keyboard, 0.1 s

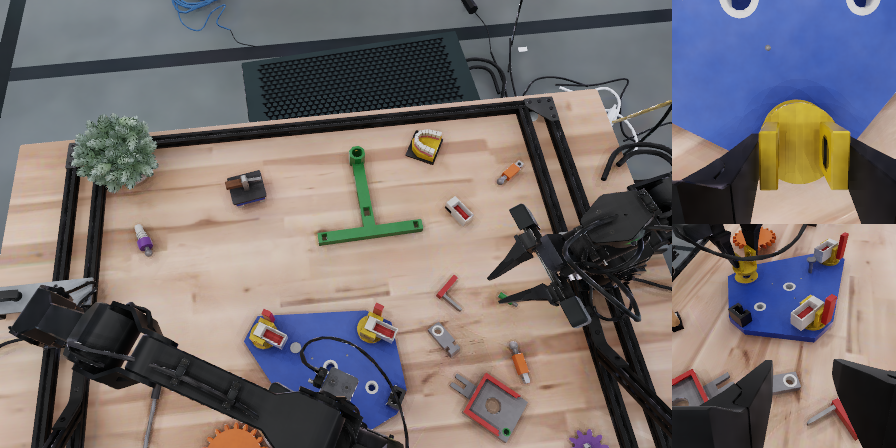R 228 715 222, -80 54 -28, -32 0 95, 33. L -27 826 42, 6 99 13, 91 0 -42, 39. Camera 884, -1 91 41, 100 2 0

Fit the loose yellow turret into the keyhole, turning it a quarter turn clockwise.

R> x1 L> f1 x11
